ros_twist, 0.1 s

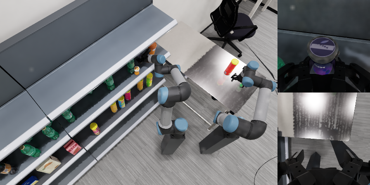R 326 -254 573, 1 -1 -100, -67 -74 0, 85. L 625 596 562, 49 66 -58, 80 -60 0, 41. Camera -520 608 2080, 46 0 -89, -1 -100 0

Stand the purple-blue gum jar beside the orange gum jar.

right_twist: {linear: {x: 0.000, y: 0.000, z: 0.000}, angular: {x: 0.00, y: 0.00, z: 0.00}}
right_gripper: {position: 0.085}
left_twist: {linear: {x: 0.004, y: -0.004, z: 0.001}, angular: {x: 0.00, y: 0.00, z: 0.00}}
left_gripper: {position: 0.001}
